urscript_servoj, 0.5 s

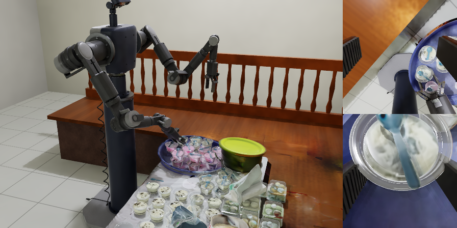R joints -61 94 14 -65 32 34 -7, 337 175 35, 22 66 -72, 95 -32 0, 61. L joints -130 -106 89 -103 23 145 -32, 458 407 337, -5 1 -100, 64 -76 -4, 75. Camera 936 -1681 945, -32 88 -34, 94 34 0
servoj([-1.0710, 1.6362, 0.2503, -1.1343, 0.5624, 0.5967, -0.1153]) # right
rq_move(46) # right
servoj([-2.2694, -1.8487, 1.5543, -1.7938, 0.3949, 2.5328, -0.5574]) # left
rq_move(1) # left

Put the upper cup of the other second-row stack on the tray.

servoj([-1.0750, 1.6244, 0.2501, -1.1539, 0.5569, 0.6023, -0.1096]) # right
rq_move(1) # right
servoj([-2.2632, -1.8525, 1.5570, -1.7977, 0.3966, 2.5292, -0.5590]) # left
